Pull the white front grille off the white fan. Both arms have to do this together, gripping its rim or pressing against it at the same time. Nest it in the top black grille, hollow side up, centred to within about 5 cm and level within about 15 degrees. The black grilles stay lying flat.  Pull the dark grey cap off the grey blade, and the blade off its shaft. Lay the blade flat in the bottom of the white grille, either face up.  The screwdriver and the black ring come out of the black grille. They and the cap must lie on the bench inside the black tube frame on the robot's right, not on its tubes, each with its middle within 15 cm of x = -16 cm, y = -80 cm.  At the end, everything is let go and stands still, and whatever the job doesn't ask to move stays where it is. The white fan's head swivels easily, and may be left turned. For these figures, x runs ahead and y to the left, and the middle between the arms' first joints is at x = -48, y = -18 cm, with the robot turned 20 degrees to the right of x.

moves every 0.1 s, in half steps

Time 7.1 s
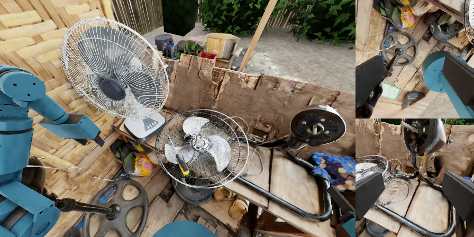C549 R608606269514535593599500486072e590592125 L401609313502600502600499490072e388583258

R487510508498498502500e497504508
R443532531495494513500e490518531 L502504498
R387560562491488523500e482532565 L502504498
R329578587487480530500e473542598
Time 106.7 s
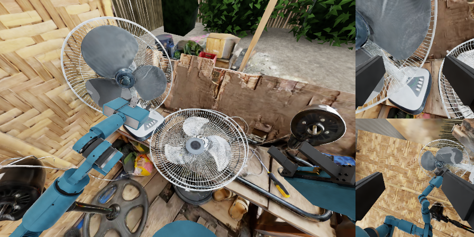C549 R554570285432464564486592537071e636590167 L446594360515537592590533472072e397598234

L444462539511464476500e531496506
L449462532512466478500e531494504
L455466526512470478500e527494505
L460466521514474480500e525496503
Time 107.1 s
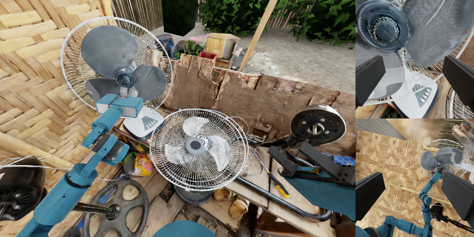C549 R554570285432464564486592537071e636590167 L435585366497527596598518498072e403597234

L464470516512476482500e525496503
L473474511512480484500e523496503
L477476511512482486500e518496502
L483482508509486489500e516496502
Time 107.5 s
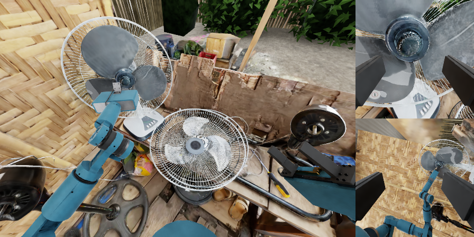C549 R554570285432464564486592537071e636590167 L430580369485519597599506514072e408597235

L487484506507490491500e512496501
L490488503505494493500e508498499
L494494501503496496500e504500500
Le502500500
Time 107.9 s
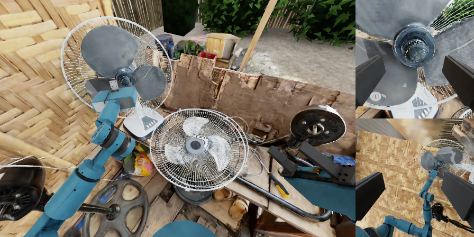C549 R554570285432464564486592537071e636590167 L428577369482517597598501518072e409596235

hold
hold
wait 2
L499504512500500500495
L499508524500500500495
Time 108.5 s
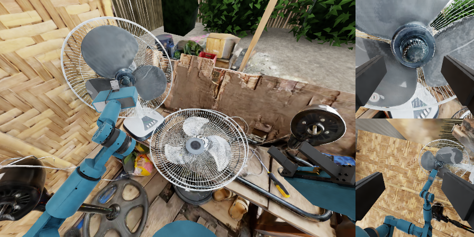C549 R554570285432464564486592537071e636590167 L428578371482517597598500518068e409596237

L499508526e470488534
L499506526e464488537
L499504526
L497504527
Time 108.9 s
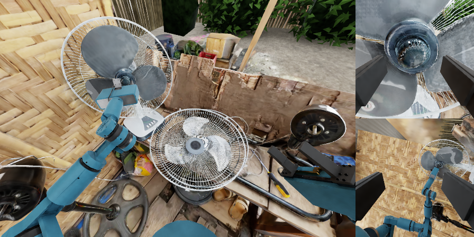C549 R554570285432464564486592537071e636590167 L428580377482516597598501519067e404593243

L493504527
L491502527e476486531
L493502527e474484531
L496500517
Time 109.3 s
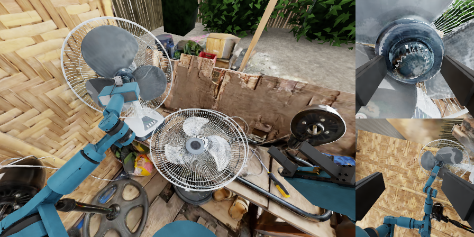C549 R554570285432464564486592537071e636590167 L426580382482516597598500518067e401591248

L499500506500500500495
L500500500500500500495
L500500500500500500491
L500500500500500500491
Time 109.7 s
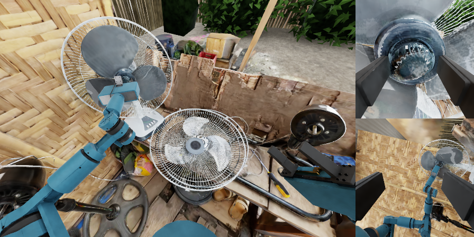C549 R554570285432464564486592537071e636590167 L426580382482516597598500519056e401590248

L500500500500500500491
L500500500500500500491
L500498500500500500491
L500500500500500500491
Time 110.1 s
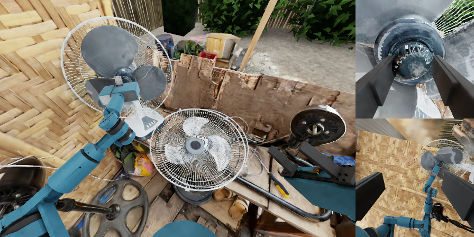C549 R554570285432464564486592537071e636590167 L426580382482517597598500519043e401590248

L500500500500500500491
L500500500500500500491
L500500500500500500495
L500500500500500500495
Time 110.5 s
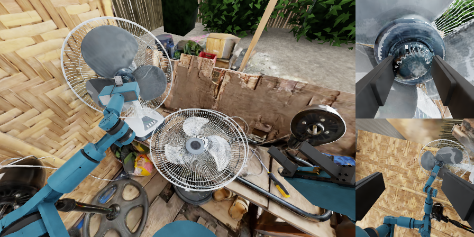C549 R554570285432464564486592537071e636590167 L426580382482517597598500519042e401590248

L503498490500500500495
L505498477500500500505
L506498481
L508498481e487504495
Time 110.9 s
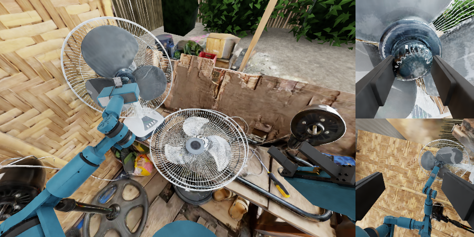C549 R554570285432464564486592537071e636590167 L428579379482516597598500518042e401592246

L509498477e485506496
L506498481
L517482470
L530466452
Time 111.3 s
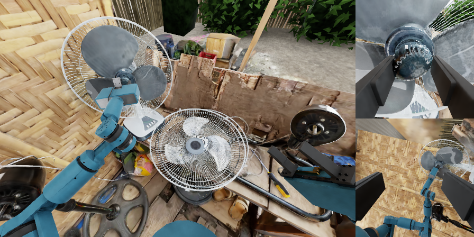C549 R554570285432464564486592537071e636590167 L430576373482516597598500519042e401593244

L541458443
L547450438e523502491
L547448438e520498500
L547446438
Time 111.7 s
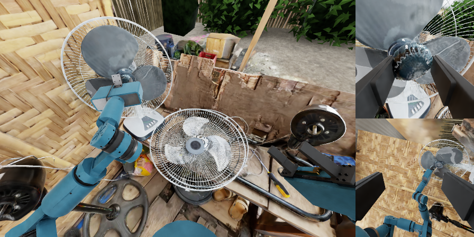C549 R554570285432464564486592537071e636590167 L439566360481516597598500519042e406594242

L528468464
L509492491e500498504
L500500500
hold
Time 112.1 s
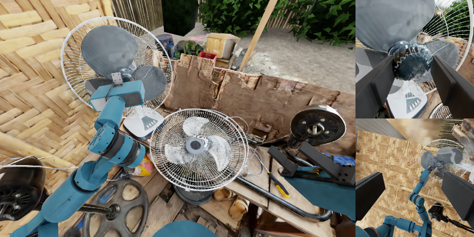C549 R554570285432464564486592537071e636590167 L442563356482516597598500518042e409593242

hold
hold
L508504501498504500500e498500500
L528514501494514503500e496502498
L554526498491524507500e495504495
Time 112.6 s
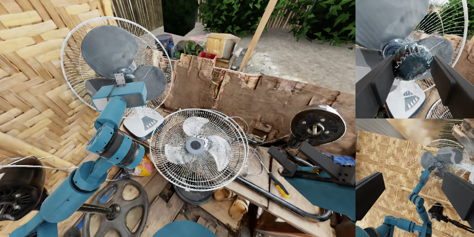C549 R554570285432464564486592537071e636590167 L446566357488519597599502511042e408594242

L579536490487536510500e493506493
L602540480485546510500e491506489
L617538468489552509500e490508487
L629532452493558509500e488510485
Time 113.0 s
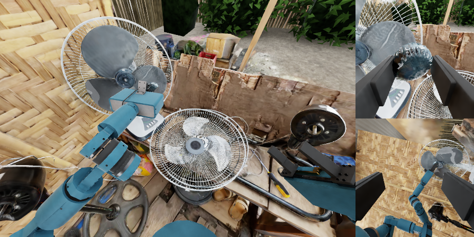C549 R554570285432464564486592537071e636590167 L470574351522528593596510474042e407595239

L633524434497562506500e488510485
L631510420500562500500e486510486
L622496409504558498500e488508485
L609484404507554495500e488508487
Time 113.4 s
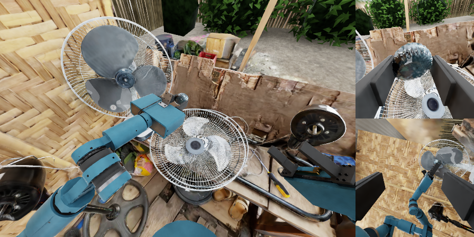C549 R554570285432464564486592537071e636590167 L498575334561527574575512434042e404597236

L593476404511548491500e488508487
L572470413511540489500e488508487
L554472427509532489500e493506489
L538474445507522491500e495504493
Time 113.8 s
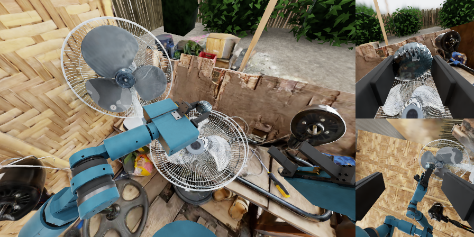C549 R554570285432464564486592537071e636590167 L513569316581517556554513417042e402598234

L520486467503512496500e498502496
L507494489e498500498
hold
hold
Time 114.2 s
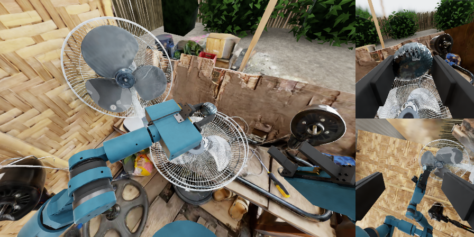C549 R554570285432464564486592537071e635590168 L514567313584515553551513415042e402598234

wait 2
R489502511496498500500e495504513
R460506535490492503500e483510544
R421504564483486506500e470516588
R389498586476482505500e460512622
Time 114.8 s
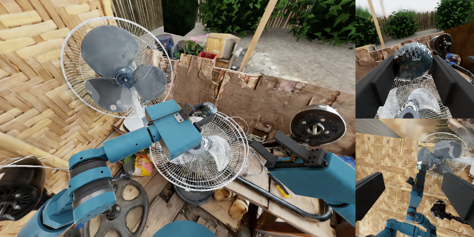C549 R543571294428470563482595525071e632591179 L514567313584515553551513415042e402598234

R376488591476480501500e454502638
R370480592478480499500e451490645
R381476581481484496500e454478634
R407476562485490496500e463474607
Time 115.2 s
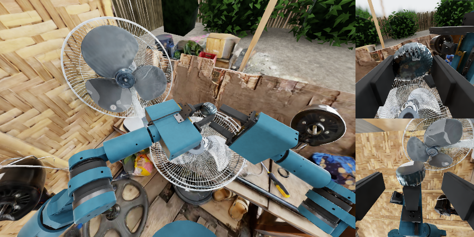C549 R518569312421481558481598506071e623590205 L514567313584515553551513415042e402598234

R442482537492494497500e478480565
R477490513e491492525
R496496502
hold
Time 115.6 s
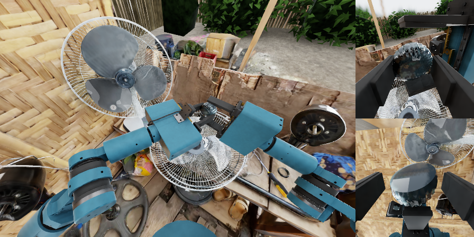C549 R512566315419483556481598504071e620587213 L514567313584515553551513415042e402598234

hold
hold
R500500500500500500495
R500500500500500500495
R500502500500500500493
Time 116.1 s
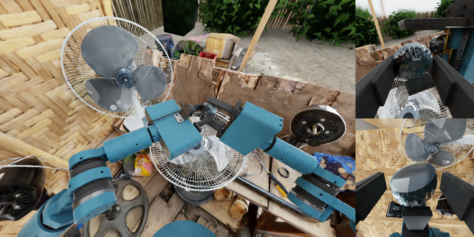C549 R512566315419483556482598504066e620587213 L514567313584515553551513415042e402598234

R500500500500500500493
R500500500500500500493
R500500500500500500493
R500500500500500500493
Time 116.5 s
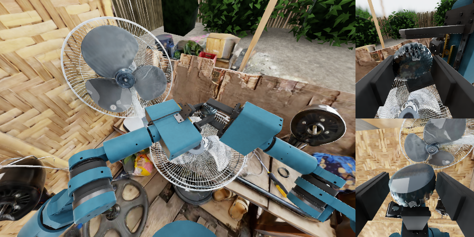C549 R512566316419483556482598503055e620587213 L514567313584515553551513415042e402598234

R500500500500500500493
R500500500500500500493
R500500500500500500493
R500500500500500500493
